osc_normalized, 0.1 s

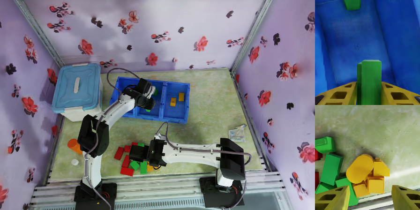R 132 2 117, 32 -2 -95, -29 -95 -8, 45. L 431 29 106, 38 -27 -89, -43 -90 9, 23. Camera -105 -3 953, 53 -2 -85, -6 -100 -2

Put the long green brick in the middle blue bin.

[-0.062, 0.040, -0.029, -0.016, 0.000, 0.041, 0.03, -0.010, 0.006, -0.044, 0.014, 0.021, -0.003, 1.00]
